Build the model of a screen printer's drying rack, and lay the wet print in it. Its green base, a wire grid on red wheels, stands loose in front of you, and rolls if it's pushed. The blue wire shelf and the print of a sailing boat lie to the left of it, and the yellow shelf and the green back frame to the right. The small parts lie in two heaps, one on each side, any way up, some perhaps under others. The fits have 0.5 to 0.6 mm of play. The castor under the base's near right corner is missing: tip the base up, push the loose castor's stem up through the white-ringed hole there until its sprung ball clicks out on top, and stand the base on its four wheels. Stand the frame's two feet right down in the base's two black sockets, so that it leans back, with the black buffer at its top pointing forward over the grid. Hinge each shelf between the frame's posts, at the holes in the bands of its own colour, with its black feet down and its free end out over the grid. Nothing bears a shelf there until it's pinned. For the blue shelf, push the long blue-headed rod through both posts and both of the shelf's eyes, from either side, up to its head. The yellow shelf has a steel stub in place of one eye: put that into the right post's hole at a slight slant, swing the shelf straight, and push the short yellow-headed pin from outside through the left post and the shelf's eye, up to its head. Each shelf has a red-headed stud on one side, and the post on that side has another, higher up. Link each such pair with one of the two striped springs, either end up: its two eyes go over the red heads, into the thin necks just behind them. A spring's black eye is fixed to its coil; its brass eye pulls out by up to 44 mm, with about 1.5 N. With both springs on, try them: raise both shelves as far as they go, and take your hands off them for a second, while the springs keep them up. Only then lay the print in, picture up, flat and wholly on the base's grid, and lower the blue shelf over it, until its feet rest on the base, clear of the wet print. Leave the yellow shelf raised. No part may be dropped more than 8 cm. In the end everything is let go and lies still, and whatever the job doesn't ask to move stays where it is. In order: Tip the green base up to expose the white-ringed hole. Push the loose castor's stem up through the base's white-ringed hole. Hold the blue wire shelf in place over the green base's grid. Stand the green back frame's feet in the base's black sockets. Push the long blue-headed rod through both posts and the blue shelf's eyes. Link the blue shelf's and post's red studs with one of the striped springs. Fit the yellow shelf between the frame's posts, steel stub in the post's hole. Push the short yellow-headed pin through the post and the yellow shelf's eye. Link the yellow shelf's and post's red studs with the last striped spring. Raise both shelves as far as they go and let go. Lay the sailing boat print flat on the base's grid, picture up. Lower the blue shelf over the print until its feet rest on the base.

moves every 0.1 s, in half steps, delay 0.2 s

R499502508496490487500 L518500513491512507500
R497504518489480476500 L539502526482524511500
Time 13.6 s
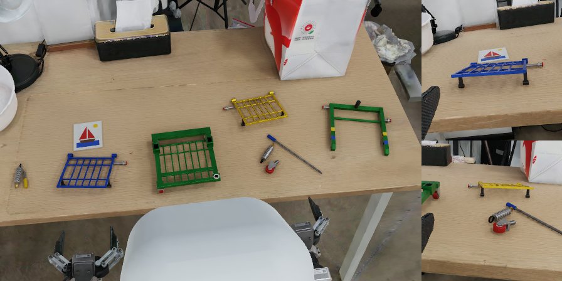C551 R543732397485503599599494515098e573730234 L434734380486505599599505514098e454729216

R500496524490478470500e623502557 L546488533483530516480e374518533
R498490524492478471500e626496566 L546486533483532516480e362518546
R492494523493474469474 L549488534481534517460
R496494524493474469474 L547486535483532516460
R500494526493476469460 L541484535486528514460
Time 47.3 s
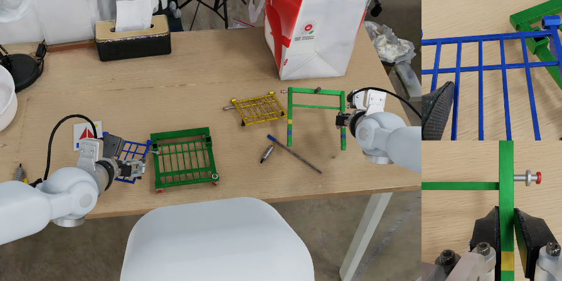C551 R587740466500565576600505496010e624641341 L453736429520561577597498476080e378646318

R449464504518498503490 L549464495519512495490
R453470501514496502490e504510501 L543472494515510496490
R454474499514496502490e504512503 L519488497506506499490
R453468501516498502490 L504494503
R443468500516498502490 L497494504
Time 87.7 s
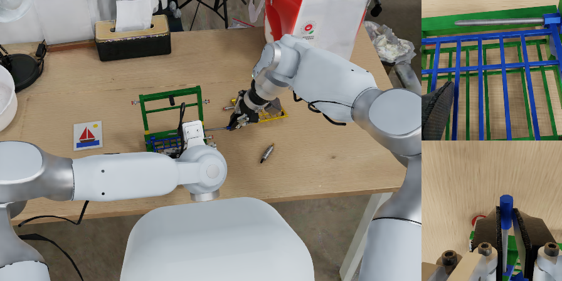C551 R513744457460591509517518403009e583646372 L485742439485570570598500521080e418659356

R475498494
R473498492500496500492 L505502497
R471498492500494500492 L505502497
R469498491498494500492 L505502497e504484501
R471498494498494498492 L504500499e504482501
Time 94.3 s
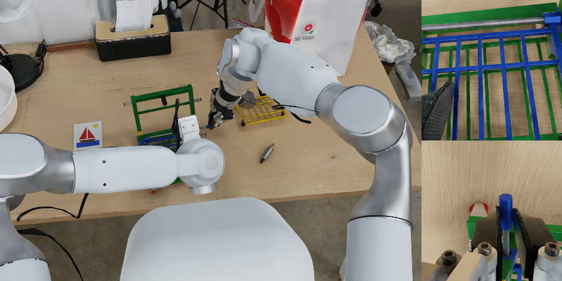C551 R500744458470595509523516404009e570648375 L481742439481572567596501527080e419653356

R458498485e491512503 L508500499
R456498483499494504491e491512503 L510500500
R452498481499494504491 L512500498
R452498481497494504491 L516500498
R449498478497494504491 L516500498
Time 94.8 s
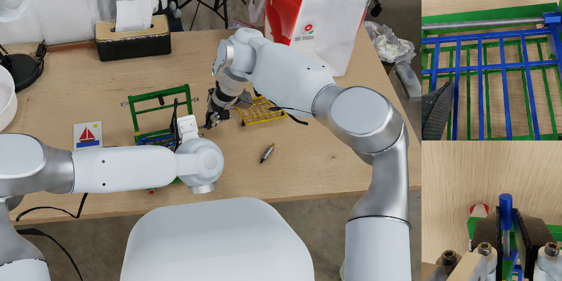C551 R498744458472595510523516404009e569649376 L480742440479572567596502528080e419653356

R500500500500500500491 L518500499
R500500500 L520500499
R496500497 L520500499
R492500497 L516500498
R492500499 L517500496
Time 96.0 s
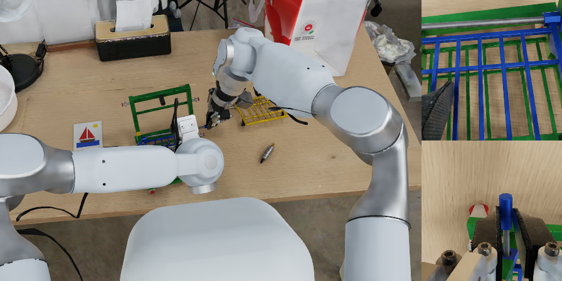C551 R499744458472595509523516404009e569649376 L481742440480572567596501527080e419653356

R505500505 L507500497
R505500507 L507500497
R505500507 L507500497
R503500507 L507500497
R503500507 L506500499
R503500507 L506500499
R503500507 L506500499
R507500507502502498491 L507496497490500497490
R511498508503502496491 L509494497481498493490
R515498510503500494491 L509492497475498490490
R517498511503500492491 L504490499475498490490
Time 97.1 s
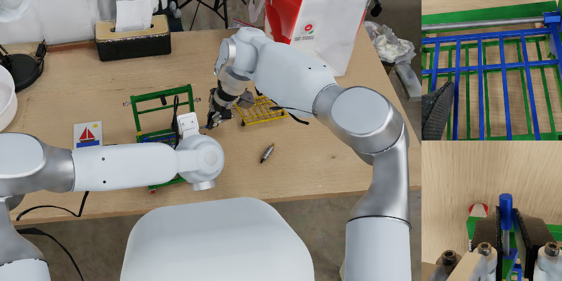C551 R499744458472596509523516404009e569649376 L481741440481575564596501527080e419653356

R516498513505500495491 L502490500475498490490e492524501
R518498513505502495491 L500490502475498492490e494534501
R516498515503502496491 L500490502475496490490
R514498512 L498490502477496492490
R512498514 L496494501486498496490
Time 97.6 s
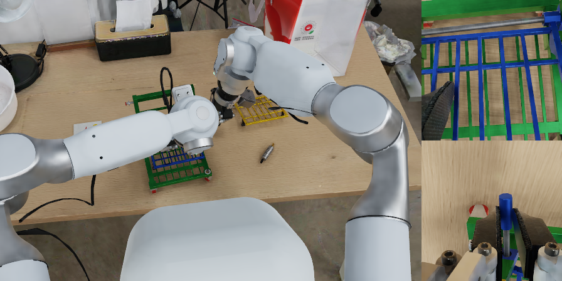C551 R501744458475596509525515404009e568648376 L483739439486587548596500527080e418656356

R512498512 L496498501e500518502
R512498512 L494500499e496518499
R512498512 L494502499
R510498512 L494500499
R510498512 L494500499
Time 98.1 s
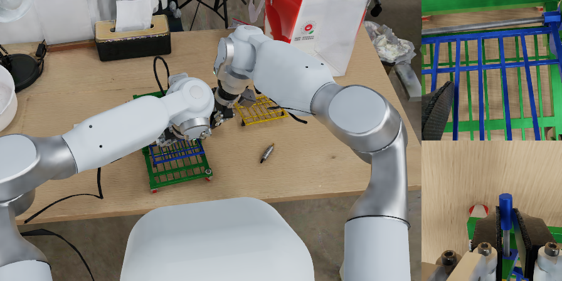C551 R501744458475596509525515404009e568648376 L483738440490592539596499527080e419658356

R512498512 L494500499
R510498512 L494500499
R514498512505504497491 L494504499508500503490
R518498513505506497491 L494510499517500507490
R521500511505506497491 L493512495521500509490
R523500510503504496491 L491514495521500509490
R525498512503506496491 L490514497521500509490e490514497
R526498512503506496491 L488514496519498509490
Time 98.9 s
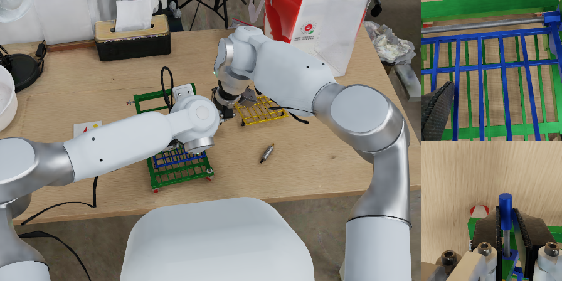C551 R502743458476597510523516404009e569648375 L483739440487586550596499527080e418659356

R525500512503506496491 L486514496519498509490
R520500513505504497491 L483514495521498509490
R518500513 L483512495511498506490
R518500513 L483508495e502492500
R518498515 L484504498e502490500
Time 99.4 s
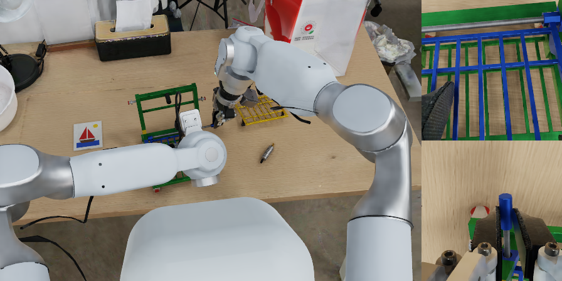C551 R503743458477597511522516404009e569647375 L484741440483574565597499525080e417662356

R518498515 L482504497499496504490
R518498515 L484504498499496504490
R518496515 L484504500
R518496515 L482504499
R518498515 L482504499
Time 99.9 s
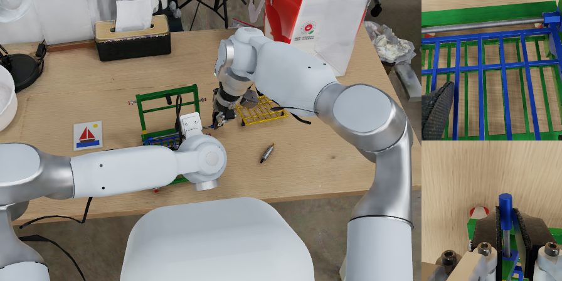C551 R503744458477597511522516404009e570647375 L484742440483574566597499525080e417661356

R518498515 L482504497
R512496514 L482504499499496504490
R508496511503506496491 L482506499501496506490
R504496511503506496491 L482506499501496506490
R499496508503504496491 L482506499501496504490
R497496508 L484506500e506480501
R495496505 L488506500e508476501
R495496505 L492502501
R493496505 L496500501
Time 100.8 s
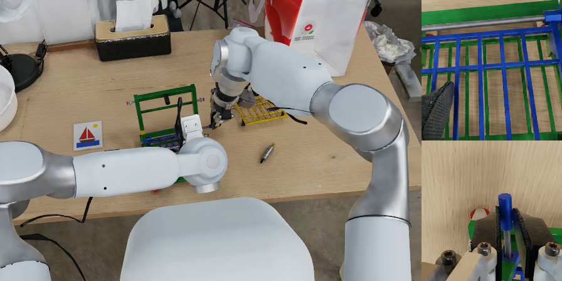C551 R502744458479597512520516403009e568647375 L483742439481573566596501526080e418659356

R490496502
R488496502
R486496500e500510502 Le508482501
R482496497e500512502 Le510480501
R481496495
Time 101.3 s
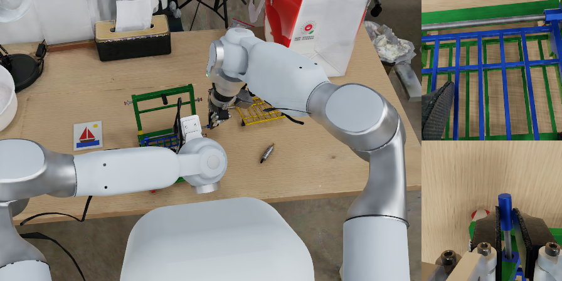C551 R500744458480597512520516403009e567647376 L482742440480572566596502527080e419658356

R479496495 L506500499
R481496495 L508500499
R481496495 L508500499
R483496495 L508500499
R483496495 L508500499
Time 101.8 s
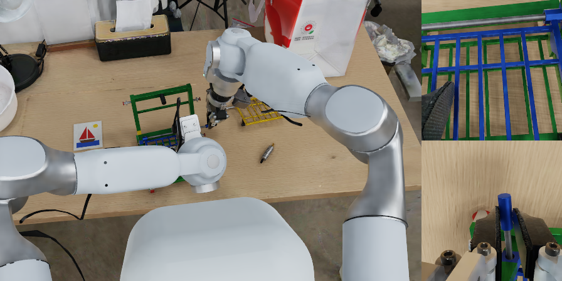C551 R499744458481597513519517403010e566648376 L481742440479572566596502528080e419656356

R483496495 L508500499
R483496495 L508500499
R483496495 L508500499
R483496493 L508500499
R486496496500500502514 L506500499
R490496499500500502513 L504500499500500500490
R494496499500498502511
R506500503 L500500500498498500490
R510500503499498506500
R510500503498496512500 L498500500
R510502501495492519500 L498500500496498499490e504484501
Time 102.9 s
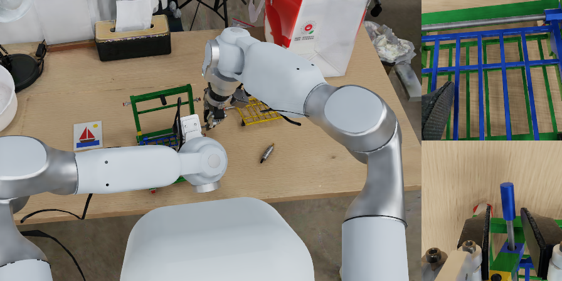C551 R498743458479597513520517403021e567649376 L481743440479573566596502528080e420656356

R506504499494488525500 L498498500494498497490e504484499
R510506501492486529500 L498498500494500497490
R512506502492486529500 L498498500494500497490
R510506503496494516500 L498498500494498497490
R508504503 L500496502494498497490
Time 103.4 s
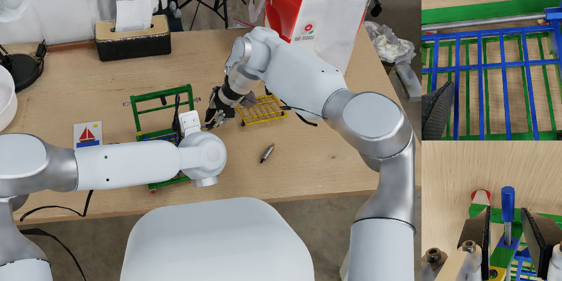C551 R498743458459591505527518405021e573654376 L481743439480575563596502528080e420654356

hold
hold
hold
hold
hold
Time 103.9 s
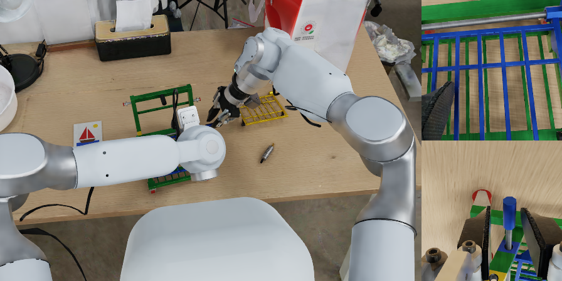C551 R499743459455589503527518405021e575656376 L481742439480578560596502529080e420654356

hold
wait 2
R502502498498498502500
R502504498497496504500
R502506500497496506500
R502506500497496506500 L500498502498500498490
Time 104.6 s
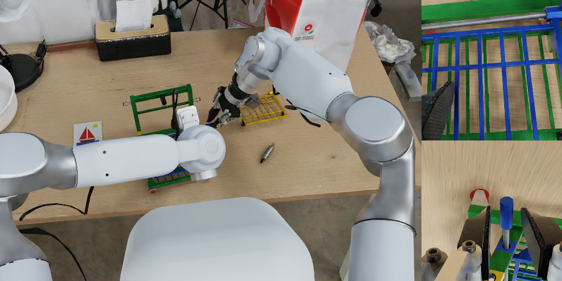C551 R499743458454589502528517406021e574657376 L481742439480578560596502529080e420654356

R502504500497496504500 Le492512499
R500504500497494504500 Le492514499
hold
R500502500
R500500498500500502478
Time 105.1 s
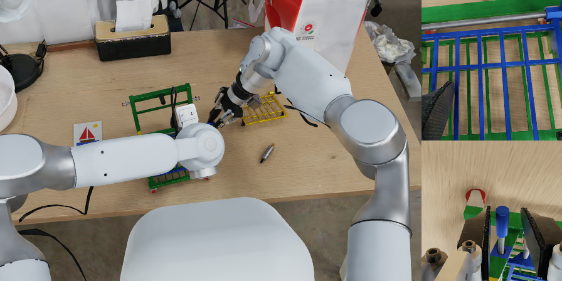C551 R500744458451587499531516406021e573660376 L481742440481578560596501529080e419655356

R500500498500500502479
R502500500500500500486
R500500498498498500492
R500500498500498500492
R500500498500500500492
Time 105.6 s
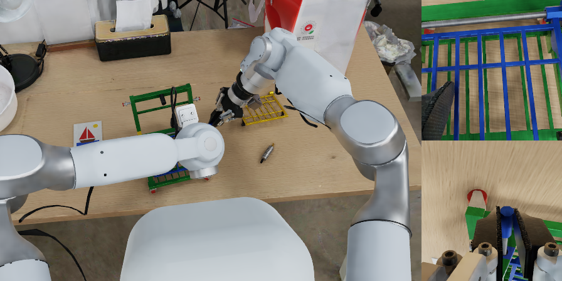C551 R500744459450587499531516406009e573660376 L481742440481578559596501529080e419655356

R504500499
R508498501
R510500503
R514500504
R512500504500502498492
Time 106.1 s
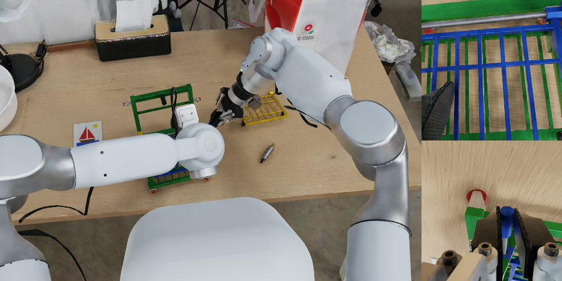C551 R500745458450587498532516407009e573660376 L481742439481578559596501529080e419655356

R512500502501504496492
R512500502501506494492
R512498500501506494492
R510498500503504494492 L496500499
R510498500503504494492 L496500499
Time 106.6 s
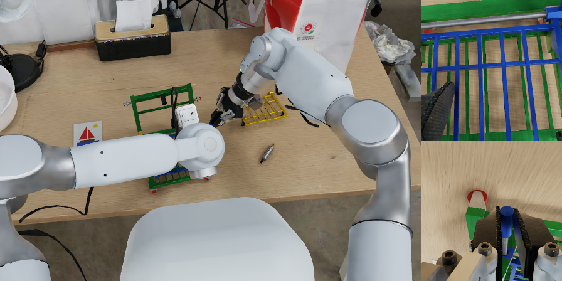C551 R500744458452588499530516406009e574659376 L482742439482578559596501529080e419655356

R510498501e500482498 L496500501
R508498501e498488500 L496500501
R508500503 L496500501
R508500503 L496500501
R508500503 L496500501
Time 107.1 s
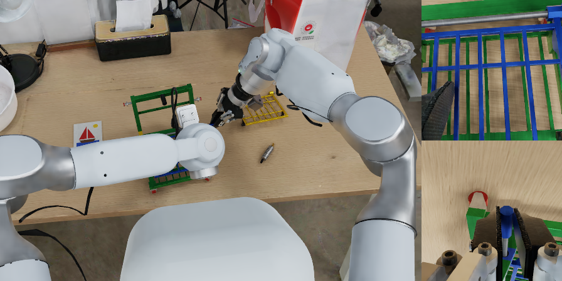C551 R501744458453589501528516405009e575657376 L482742439482578559596501528080e419655356

R508500503 L496500501
R508500503 L496500501
R508500503 L496500501
R508502503500498502492 L496500501
R505502505497496504492 L496500501
R505504505497496504492 L496500501
R505504507499496504492 L496500501
R509504507
R511506506
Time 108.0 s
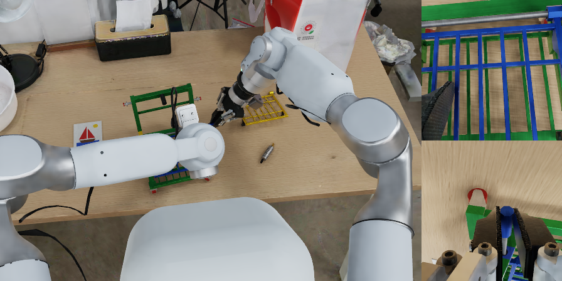C551 R500744458451587499531516406009e574658376 L482742439482578559596501529080e419655356

R513506506
R517506509
R519506509
R521506509
R521506509
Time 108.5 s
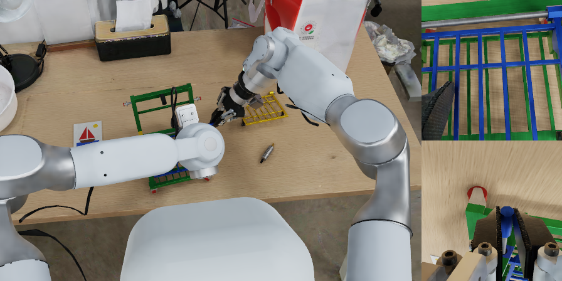C551 R500744458450586498532517407009e573659376 L482742440481578559596501529080e419655356

R521506509
R521506509 L496502499
R521506509 L496500499
R519506509 L496500499
R519506509 L496500499
R519506509 L496500499
R521506509 L496500499
R521504509 L496500499498498500490
R521504509501504496492 L496500499496498499490
R521504509501506494492 L496500499494498499490
R519504509501506494492 L496500499
R519502509501506494492 L496500499496500499490
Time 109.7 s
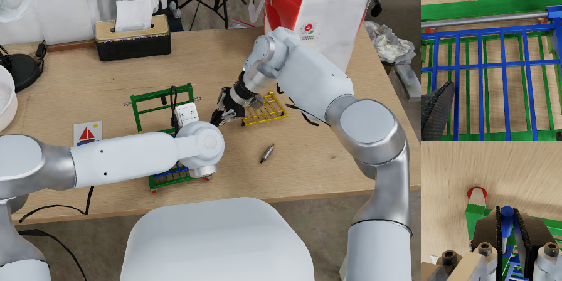C551 R501744458450586498532516407009e573659376 L482742440482579558596501529080e419655356

R512502504 L500500498494500497490
R504500501503502496492 Le494512499
Le496514499
R500502500501502496492
R500502498
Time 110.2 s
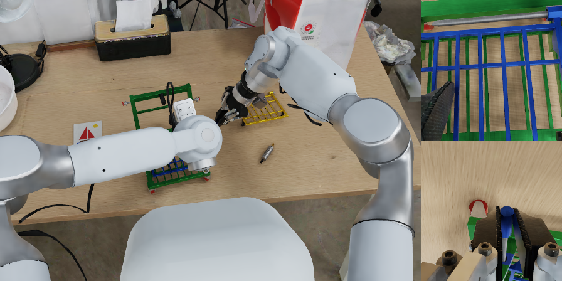C551 R503744459452588500529516406009e574658376 L481742439482581555595501530080e418656356

hold
R500500498502502498492
hold
hold
hold
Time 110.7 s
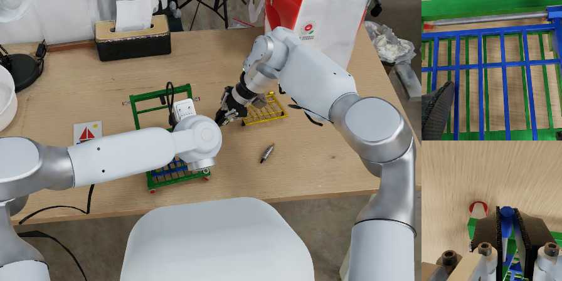C551 R503744459454589501528516406009e575657376 L481742439482581555595501530080e418657356

hold
R494500499
R490500497
R486500496
R484500496
R484500496
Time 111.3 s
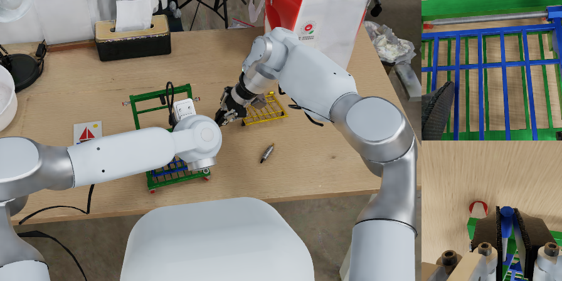C551 R503744459454589502528516405009e575657376 L481742439482582555595501530080e418657356

R483498495
R483498495
R483498495
R483498495
R481498495
